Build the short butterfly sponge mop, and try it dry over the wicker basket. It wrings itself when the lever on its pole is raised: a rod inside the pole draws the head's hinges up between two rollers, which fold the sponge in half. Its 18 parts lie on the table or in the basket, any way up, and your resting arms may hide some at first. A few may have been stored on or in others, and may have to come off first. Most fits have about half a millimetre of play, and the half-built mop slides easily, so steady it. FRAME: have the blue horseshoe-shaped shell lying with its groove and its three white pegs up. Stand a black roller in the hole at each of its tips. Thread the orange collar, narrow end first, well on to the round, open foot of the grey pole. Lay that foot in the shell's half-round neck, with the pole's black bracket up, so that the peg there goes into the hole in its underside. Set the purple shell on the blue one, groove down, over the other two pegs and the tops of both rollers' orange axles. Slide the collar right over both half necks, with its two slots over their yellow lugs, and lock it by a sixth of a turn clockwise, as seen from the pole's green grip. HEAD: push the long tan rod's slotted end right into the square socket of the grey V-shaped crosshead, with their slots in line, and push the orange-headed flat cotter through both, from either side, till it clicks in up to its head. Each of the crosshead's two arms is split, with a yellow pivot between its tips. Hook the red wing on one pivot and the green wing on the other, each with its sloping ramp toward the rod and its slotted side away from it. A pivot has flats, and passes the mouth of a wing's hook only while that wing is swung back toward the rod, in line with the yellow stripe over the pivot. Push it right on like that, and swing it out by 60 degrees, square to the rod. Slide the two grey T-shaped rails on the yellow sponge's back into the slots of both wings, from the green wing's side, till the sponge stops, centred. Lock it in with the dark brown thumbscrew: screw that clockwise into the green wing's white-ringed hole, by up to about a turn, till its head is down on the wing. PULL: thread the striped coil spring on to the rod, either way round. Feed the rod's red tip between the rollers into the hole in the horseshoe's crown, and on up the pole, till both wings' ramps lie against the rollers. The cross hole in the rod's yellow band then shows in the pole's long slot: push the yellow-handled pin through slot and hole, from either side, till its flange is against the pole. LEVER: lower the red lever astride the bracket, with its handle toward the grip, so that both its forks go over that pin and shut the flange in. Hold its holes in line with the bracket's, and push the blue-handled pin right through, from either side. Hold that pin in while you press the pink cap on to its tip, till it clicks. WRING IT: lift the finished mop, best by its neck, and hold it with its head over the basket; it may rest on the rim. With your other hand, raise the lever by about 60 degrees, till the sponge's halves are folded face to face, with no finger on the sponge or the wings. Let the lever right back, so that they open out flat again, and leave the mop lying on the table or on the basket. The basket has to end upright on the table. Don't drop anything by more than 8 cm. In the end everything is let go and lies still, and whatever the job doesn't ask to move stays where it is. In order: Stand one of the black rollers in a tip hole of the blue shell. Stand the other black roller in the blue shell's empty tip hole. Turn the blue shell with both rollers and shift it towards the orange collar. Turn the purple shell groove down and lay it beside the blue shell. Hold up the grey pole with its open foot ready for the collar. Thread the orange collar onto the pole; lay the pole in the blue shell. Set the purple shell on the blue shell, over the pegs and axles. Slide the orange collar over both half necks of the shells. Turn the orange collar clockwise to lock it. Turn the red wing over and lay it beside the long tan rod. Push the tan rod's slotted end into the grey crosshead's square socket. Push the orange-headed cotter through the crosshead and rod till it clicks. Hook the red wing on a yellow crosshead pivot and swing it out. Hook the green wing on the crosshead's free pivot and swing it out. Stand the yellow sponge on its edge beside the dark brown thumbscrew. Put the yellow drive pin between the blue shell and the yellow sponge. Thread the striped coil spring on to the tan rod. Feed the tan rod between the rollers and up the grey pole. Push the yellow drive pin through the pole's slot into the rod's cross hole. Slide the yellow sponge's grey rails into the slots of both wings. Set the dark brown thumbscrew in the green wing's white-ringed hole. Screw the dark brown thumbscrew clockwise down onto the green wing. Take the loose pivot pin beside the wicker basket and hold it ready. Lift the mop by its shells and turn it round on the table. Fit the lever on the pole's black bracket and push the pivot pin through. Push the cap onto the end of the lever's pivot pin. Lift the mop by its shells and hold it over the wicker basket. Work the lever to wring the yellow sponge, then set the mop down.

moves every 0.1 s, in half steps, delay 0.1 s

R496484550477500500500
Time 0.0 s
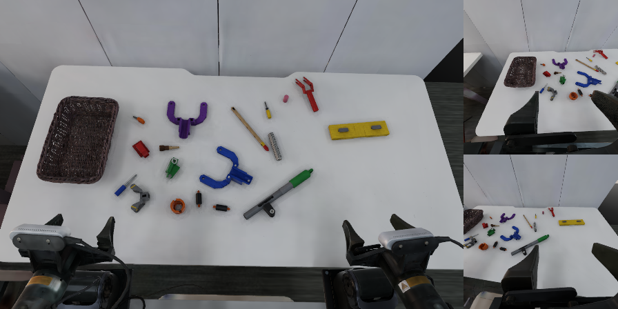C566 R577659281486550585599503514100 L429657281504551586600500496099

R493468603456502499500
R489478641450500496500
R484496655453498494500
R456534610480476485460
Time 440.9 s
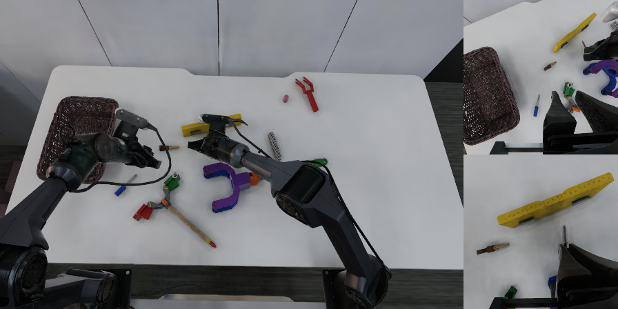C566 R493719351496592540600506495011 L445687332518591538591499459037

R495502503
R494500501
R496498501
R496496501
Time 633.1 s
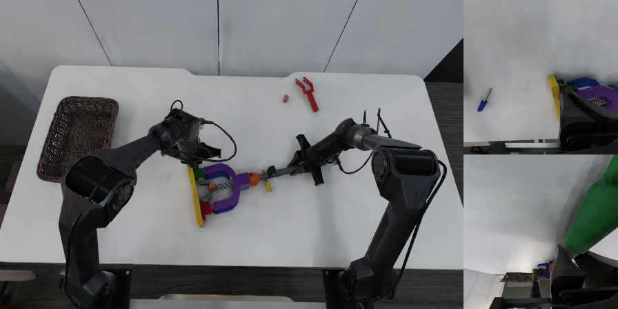C566 R552723333448585489526504404021 L477711334502600499600498498009

hold
L498500499500518500500
L498502499500536500500
L500502498500550500500
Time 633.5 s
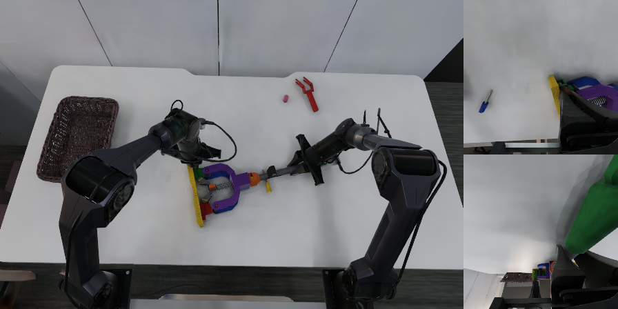C566 R552723333448585489526504404021 L477711334502600499600498493009

L500502498500556500500
L499502496500542500500
L499502494500528502508
L499504494499518502500
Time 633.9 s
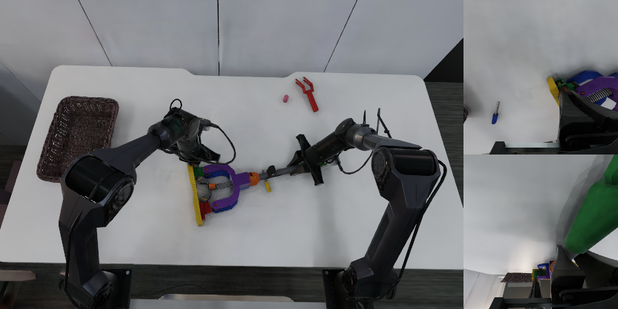C566 R552723333448585489525503403021 L477711335503600499596497474010

L499504494499514502500
L499502494499512502500
L499502494499510502500
L499504494499508502500
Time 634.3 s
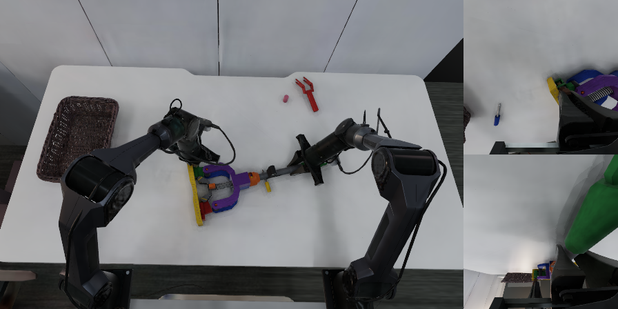C566 R552723333448585489525503403021 L477711335503600499595497470011

L499504494499506502508
L499502494
L499502496
L499502496
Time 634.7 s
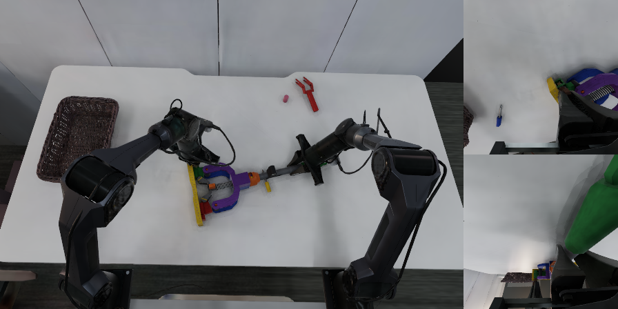C566 R552723333448585489526503403021 L477711334502600499594497467012

L499502496
hold
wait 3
L500502498500476500515
L500502498498452499515
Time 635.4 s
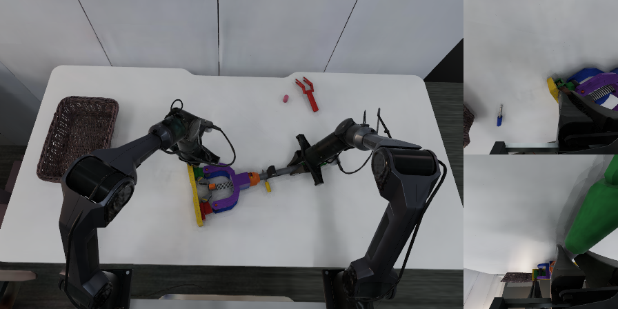C566 R552723333448585489526504404021 L477711334502600499594498466015

L501500504500452498508
L502498510503464497500
L505498511505478495500
L505498513505482495500
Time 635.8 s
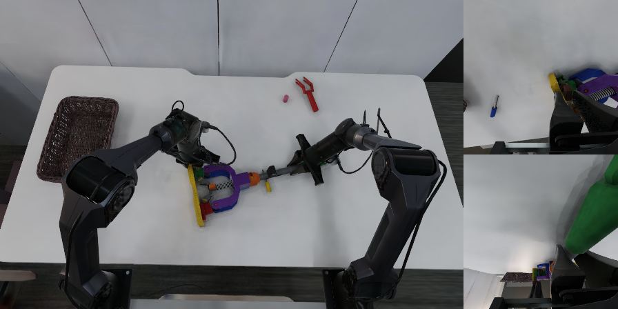C566 R552723334448585489527504404021 L476711332500600496598500479026

L505498513505484495500
L508498514505484495500
L505498513505488495500
L505498511505492495500
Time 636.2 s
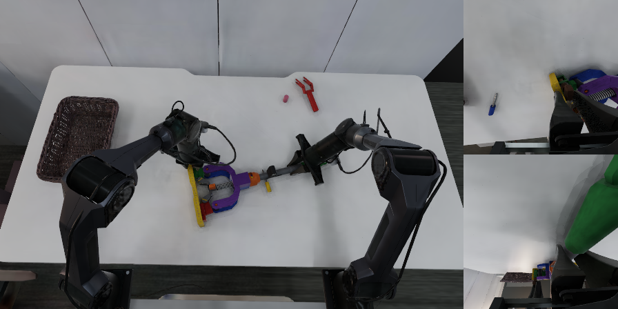C566 R552723334448585489527504404021 L476712332500600497599500483026

L504498509503494497500
L503498503
hold
hold
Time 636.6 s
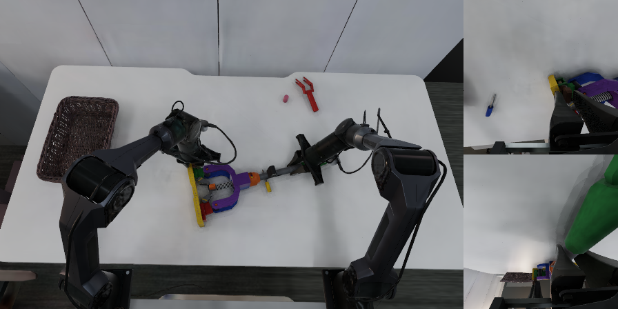C566 R552723334448585489527504404021 L476712333501600498599499486026

hold
L500474502
L500450502501498498500
L474450494508498498500
L446458481514498497500
L445478479510500499500
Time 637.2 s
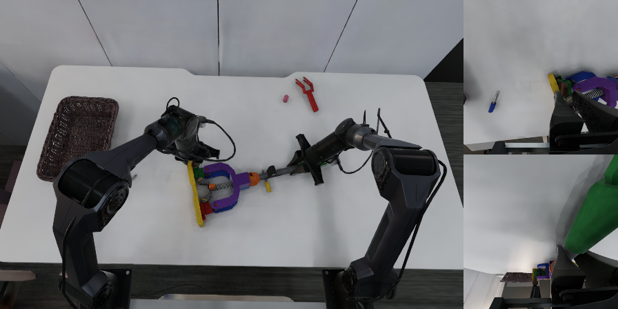C566 R552723333448585489526504404021 L475706333503600501599497488026

L437498479513502501505
L433508480516504500505
L424512476521506501500
L418512478521506501500
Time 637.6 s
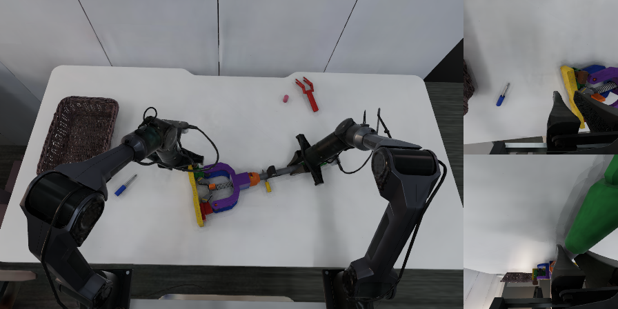C566 R552723333448585489526504404021 L464705328504600507599497490031

L418512478521508501500
L418512478523508500500
L419512475523508500507
L419510475521508501507
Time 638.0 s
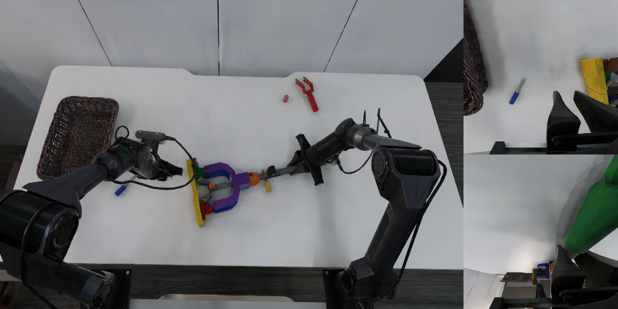C566 R552723333448585489526504404021 L450708323505598517599497489033

L422510477521508501500
L424510476521506501500
L423512474521506501500
L428510475519506501500
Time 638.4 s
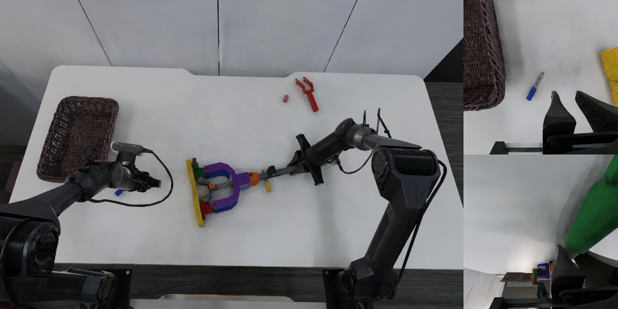C566 R552723333448585489526504404021 L435710318506596529599498487038

L448506484515506500500
L458504488513506501507
L462504487513504501507
L464506487511504501500
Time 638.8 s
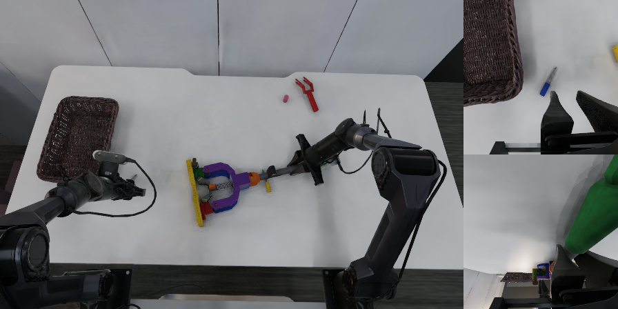C566 R552723333448585489526504404021 L427712315507594535599497486043

L470504487509504502500
L477502489507504502500
L481502490504504501500
L483504492504504501500
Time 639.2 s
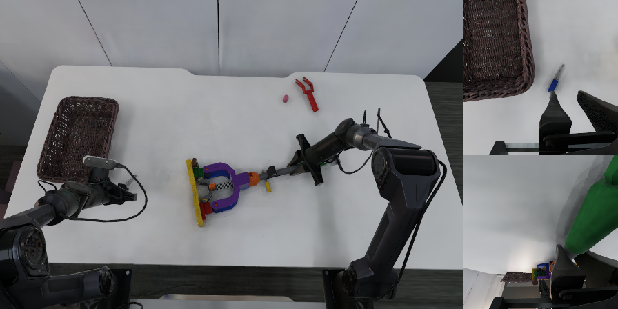C566 R552723333448585489526504404021 L422712314507592539599498486044

L487504491504506501500
L489504490504506499500
L491504490
L498504492
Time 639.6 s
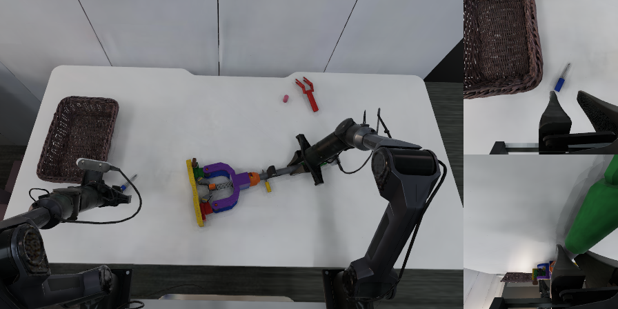C566 R552723333448585489526504404021 L418712313505591542599500486044

L507504494
L511504493
L511504493
L511504493
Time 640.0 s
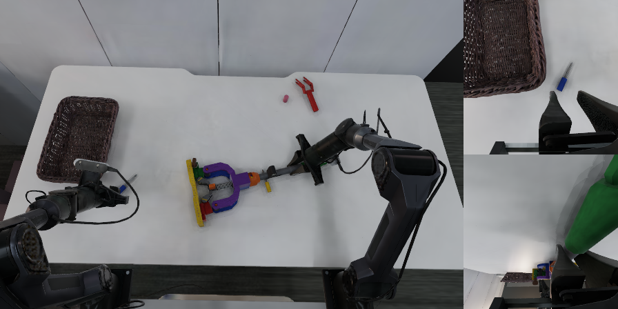C566 R552723333448585489526504404021 L417712313505590543599501486044

L511504495
L511504495
L507502496
L503502497
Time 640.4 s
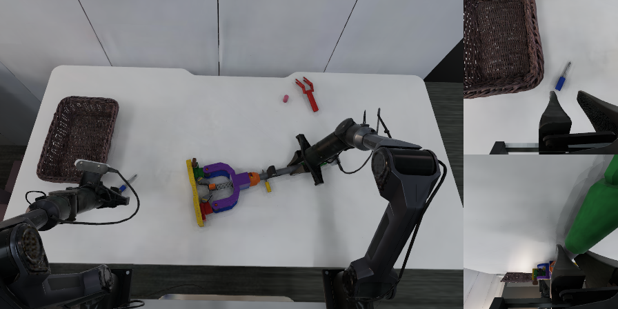C566 R552723333448585489526504404021 L418713312507590542599499485044

hold
hold
hold
L500508502494502508500
L499514504487504516500
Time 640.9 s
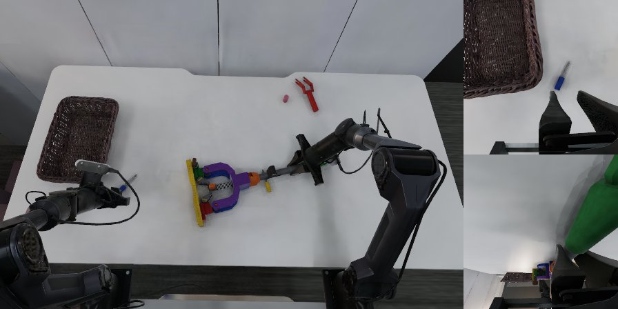C566 R552723333448585489526504404021 L418713312507591542599499485044

L496516509489506521500
L492512517494506524500
L491512521497502521500
L492510525498498517500
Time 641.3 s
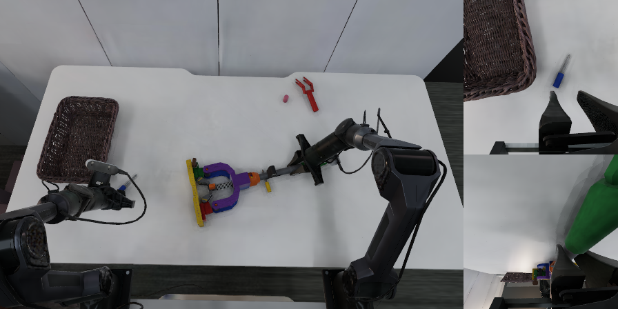C566 R552723333448585489526504404021 L420717311502594533598505480044

L494508526510498514500
L495504528522500513500
L496504526523492500500
L499506521517484487500
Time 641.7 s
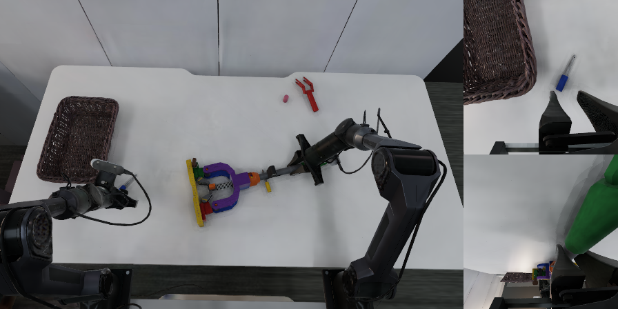C566 R552723333448585489526504404021 L419719312494593536597513481044

L505508519514480474500
L506510517510478466500
L511512518508486473500
L511512518506494484500
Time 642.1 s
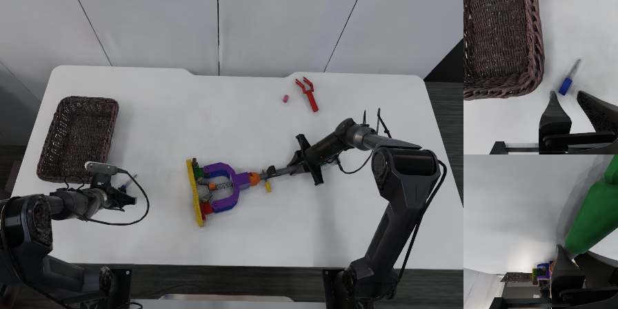C566 R552723333448585489526504404021 L418722314500592540600504491044

L507510521507498494500
L504508524507500496500
L503506526508500498500
L501506529510500498500
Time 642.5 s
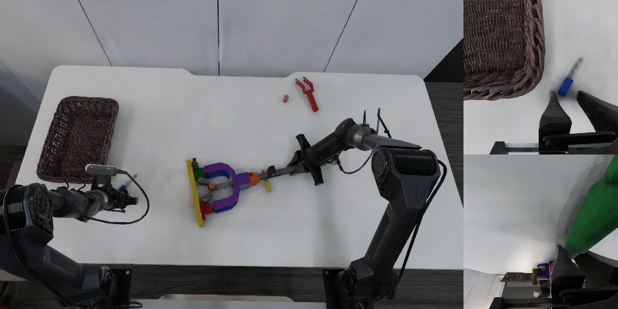C566 R552723333448585489526504404021 L419725314503592538600500493044

L501502529510500499500
L501498527510500499500
L500494525508500500500
L502494522508500498500
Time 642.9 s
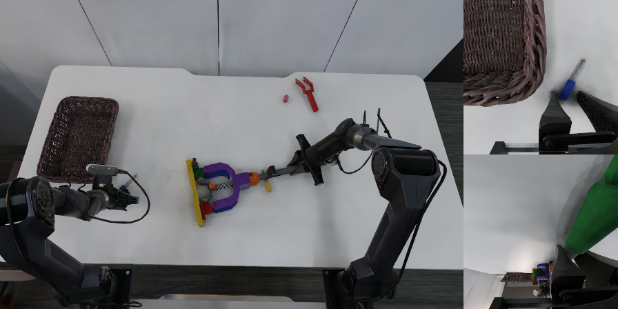C566 R552723333448585489526504404021 L419726315503592540600500494044

L503494520506500499500
L503494518506500499500
L502494516
L502494510
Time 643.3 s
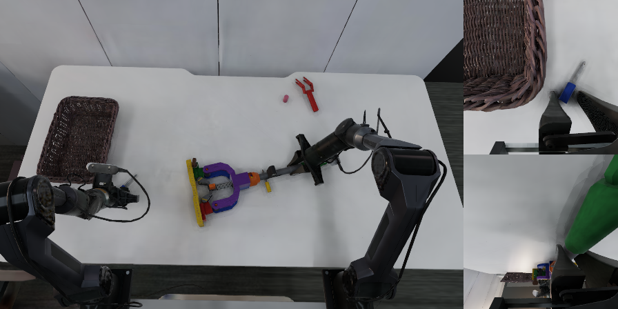C566 R552723333448585489526504404021 L419726316503591541600500494044

L501496506
hold
hold
L500498502502502500460
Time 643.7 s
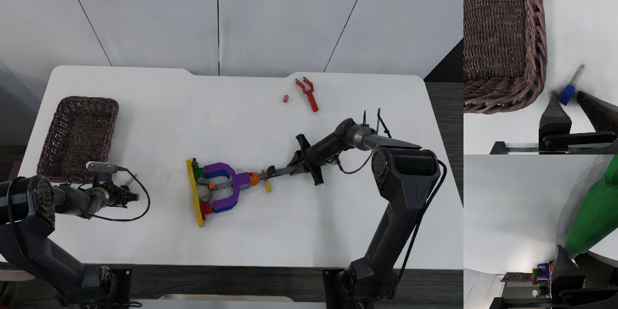C566 R552723333448585489526504404021 L419726317503591542600499494044

L500498502500500500460
L500500500500500502472
L498500499500500502487
L498500499500500502487
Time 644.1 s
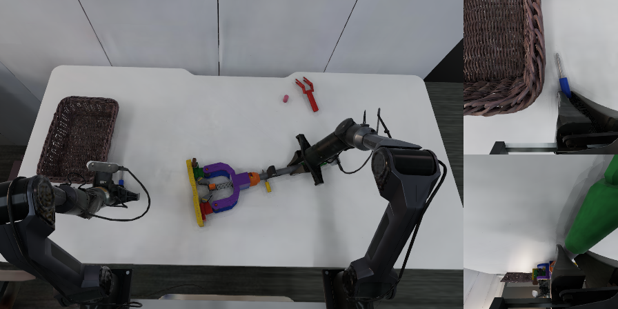C566 R552723333448585489526504404021 L419725318504591542600499493015

L500500498500500500487
hold
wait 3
L506482490
L512462482
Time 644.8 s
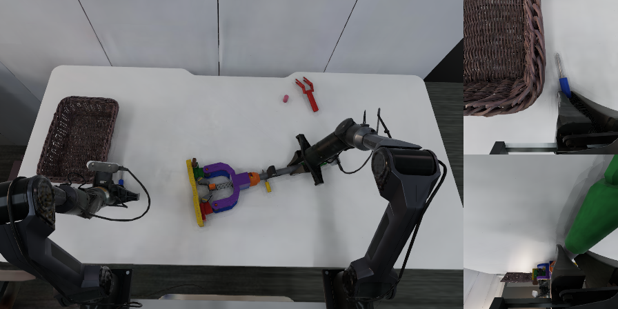C566 R552723333448585489526504404021 L419725318503590543600499493015

L516448475
L517446469
L508466475
L500486484
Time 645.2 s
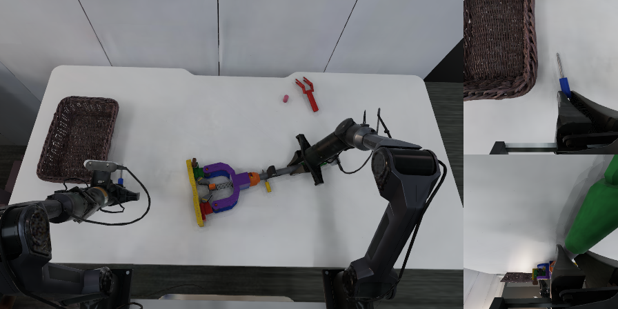C566 R552723333448585489526504404021 L422716315505590544600498493015

L496498491
L497500495
L495500495
L495500495
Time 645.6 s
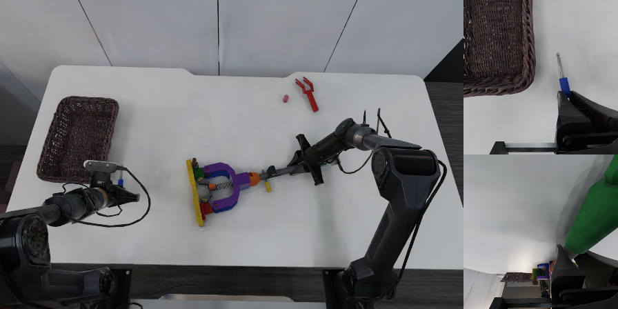C566 R552723333448585489526504404021 L423716314505590543600498493015

L495500497
hold
hold
hold
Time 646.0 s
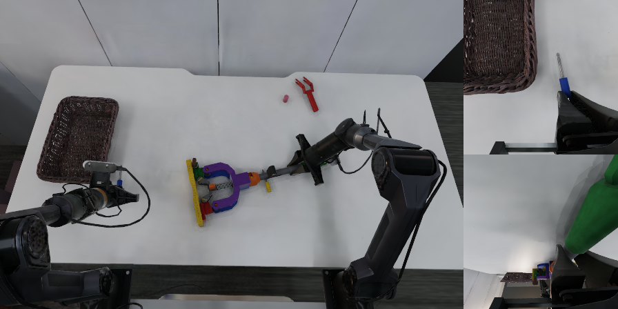C566 R552723333448585489526504404021 L422716314503590543600499494015

hold
L509508504499498496490
L518516508500494494490
L523524511500494492490
L526528514500494494490
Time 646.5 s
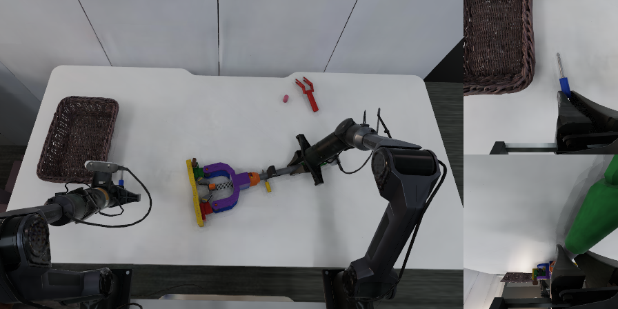C566 R552723333448585489526504404021 L423717314504590543600498494015

L524526512501494496490
L518524512502494500490
L513522511500496502490
L509520510501498506490
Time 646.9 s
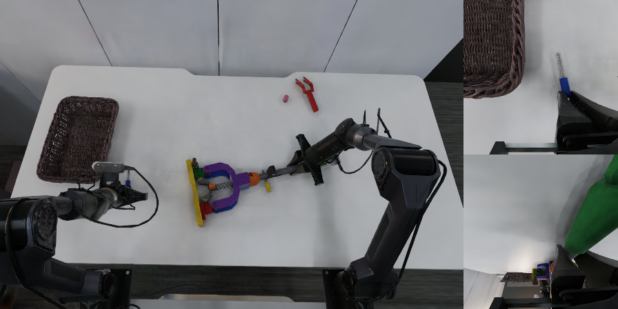C566 R552723333448585489526504404021 L427721315504591542600497498015

L506516509
L502516510
L500518508
L500518508
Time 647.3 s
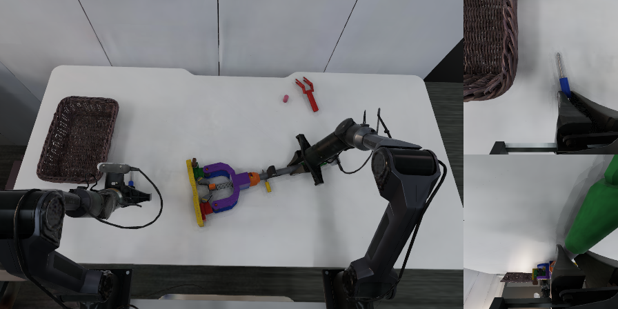C566 R552723333448585489526504404021 L428723316502591542600499498015

L500512506
L500508506
L499506504
L499504504
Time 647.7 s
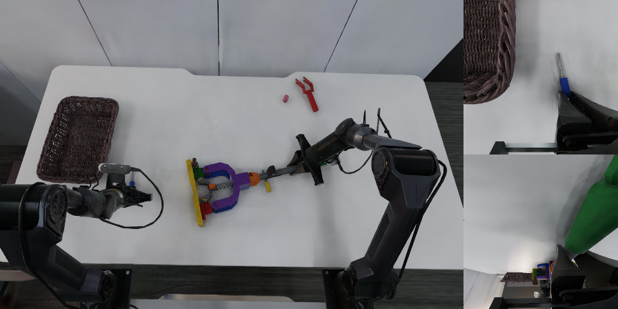C566 R552723333448585489526504404021 L428725316502591542600499498015

L499504504
L499504502
L499502502
hold
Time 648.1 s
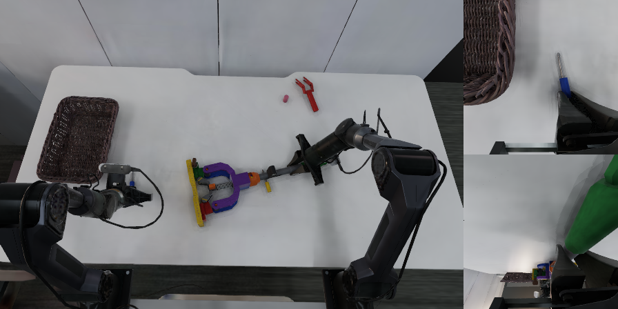C566 R552723333448585489526504404021 L428725316502591542600499498015

hold
L500502500500500500517
L500500500500500500517
L500500500500500500512
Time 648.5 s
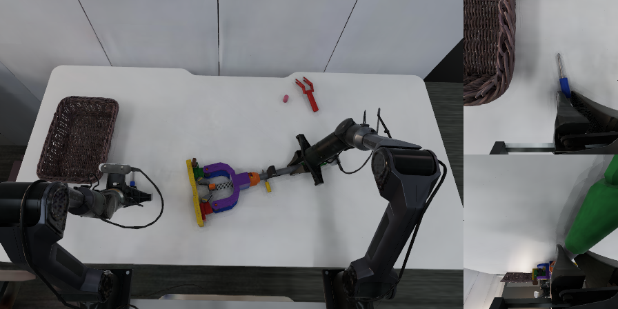C566 R552723333448585489526504404021 L428725317502590543600499498024

hold
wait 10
L500498506500494500500
L499498513500488500500
L498498517500486500500
